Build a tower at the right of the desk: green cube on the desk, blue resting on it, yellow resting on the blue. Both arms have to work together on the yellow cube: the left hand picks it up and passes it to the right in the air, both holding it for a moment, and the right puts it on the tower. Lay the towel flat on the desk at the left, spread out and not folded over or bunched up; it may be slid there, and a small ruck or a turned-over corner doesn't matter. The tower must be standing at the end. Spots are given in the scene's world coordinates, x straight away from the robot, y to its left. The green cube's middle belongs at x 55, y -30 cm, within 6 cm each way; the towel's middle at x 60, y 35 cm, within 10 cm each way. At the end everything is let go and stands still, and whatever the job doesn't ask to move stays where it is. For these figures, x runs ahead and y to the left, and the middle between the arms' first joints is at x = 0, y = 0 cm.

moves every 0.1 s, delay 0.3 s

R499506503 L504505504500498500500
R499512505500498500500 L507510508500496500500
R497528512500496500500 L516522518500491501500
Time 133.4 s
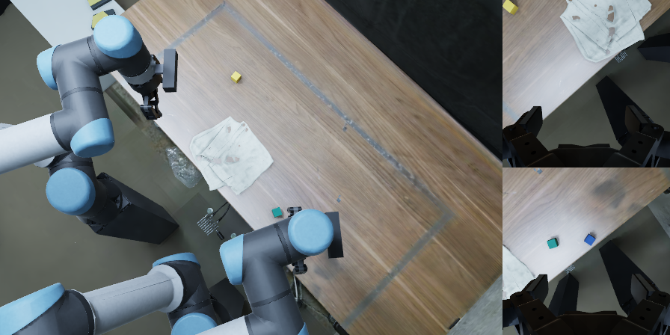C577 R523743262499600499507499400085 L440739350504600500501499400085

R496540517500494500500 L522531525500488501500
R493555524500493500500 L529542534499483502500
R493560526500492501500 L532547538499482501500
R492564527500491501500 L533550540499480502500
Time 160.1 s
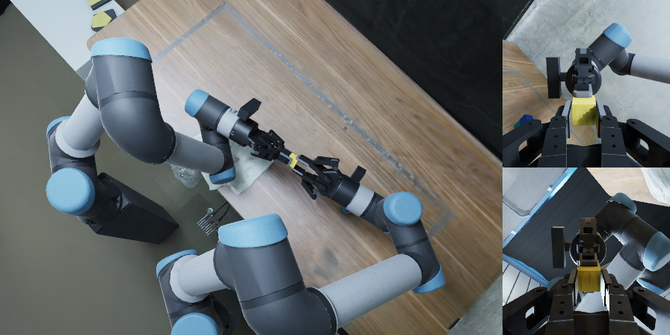C577 R528756313415500553463571440023 L524755315585500447463429440023

L501499500500500500540
L501499500500500500540
L501499500500500500540
L500499500500500500540
R506500496 L494499504500500500540
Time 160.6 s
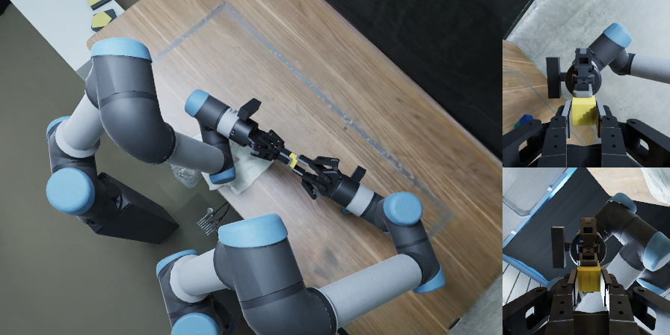C577 R528756313415500553463571440023 L524756315585500447463429440027

R512500492 L488499508501500500529
R528503482498500497490 L474502517501498502518
R539506476496500493490 L464505523500497504505
R541511475489500483490 L459513527500492515500
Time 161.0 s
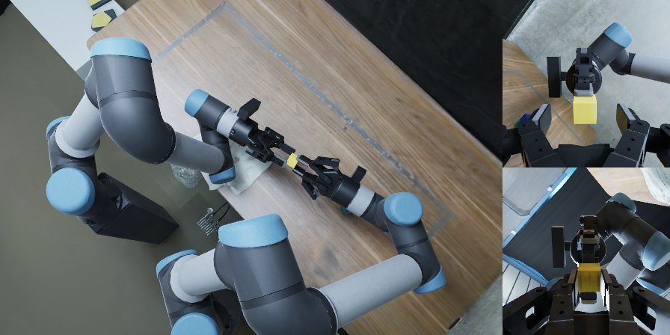C577 R529756313415500552463571440023 L523756316585500447463429440074

R535513479485500476490 L462518526501487525500
R529515483481500470490 L468521523502484532500
R527515484482500470490 L472521521501483532500
R525517485481500470490 L476522519501484532500
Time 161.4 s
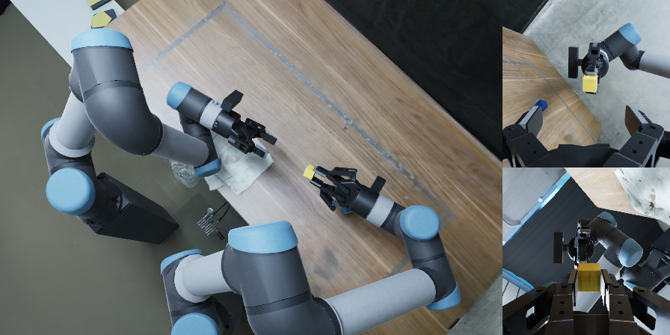C577 R541759305416516551473570434023 L511760323587511452476425438085

R524518485482501471490 L476523517501483532500
R523519485482501470490 L477524517502484532500
R523519485482500470490 L477525516501483532500
R522520486482500470490 L478525516501484533500
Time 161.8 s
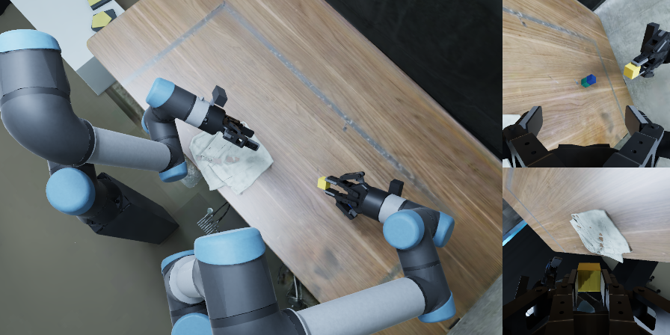C577 R550765300430557543498558419023 L501768331583548471521425437085

R522520487482500471490 L478525515501483532500
R520522487482500470490 L479525515501484532500
R520522487481500470490 L479526514501483532500
R518528488483500473490 L481526514501484532500
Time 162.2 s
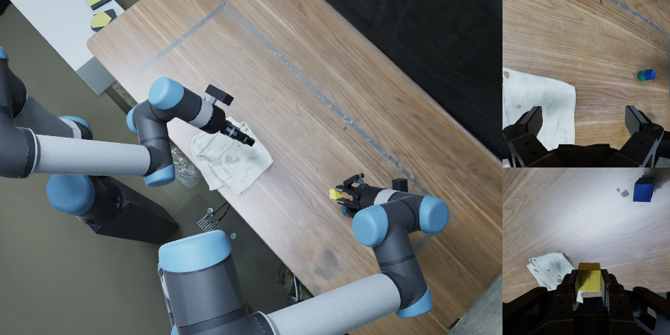C577 R559772294457587526516535408023 L493778337560579487562444445085

R518533489486501477490 L481528513501484532500
R510531493492500487490 L482534513501486527500
R504526497497500494490 L483539512500488522500
R500514500 L490534507500494512500
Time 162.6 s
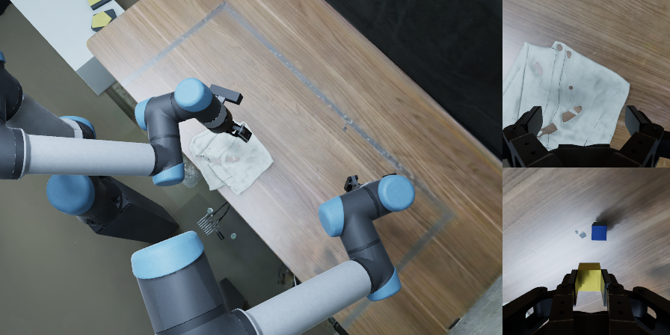C577 R566781290492600505523507403023 L485789342524597497589477460085

R500507500 L496525504500497505500
L500512501
L500505501
hold
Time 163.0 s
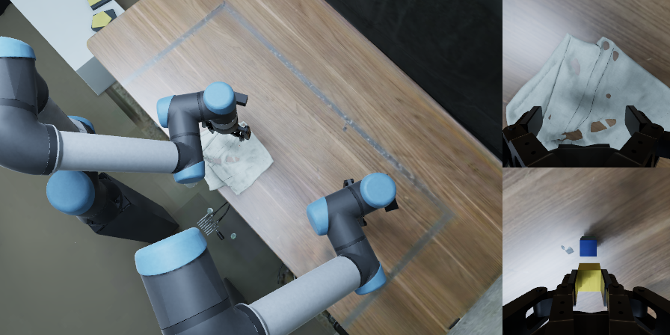C577 R568789289500600501524500403023 L480801345500600499596500472085

hold
R507505502 L500506500
R513508504 L500512500
R515514504 L500522500
R513518503 L500527500
